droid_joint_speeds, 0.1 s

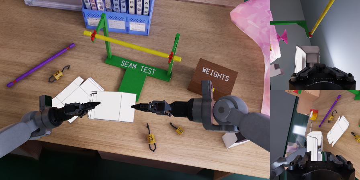R joints 40 49 -103 103 147 -26 -27, 414 60 234, -3 94 -34, 25 -33 -91, 34. L joints 45 -25 37 -79 -117 28 83, 408 188 213, 30 -84 46, -26 39 88, 2. Camera 92 -6 1163, 38 8 -92, 21 -98 0

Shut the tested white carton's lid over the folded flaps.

[-0.11, 0.11, -0.01, -0.08, -0.02, 0.10, -0.06, 0.67, 0.00, 0.00, 0.00, 0.00, 0.00, 0.00, 0.00, 1.00]
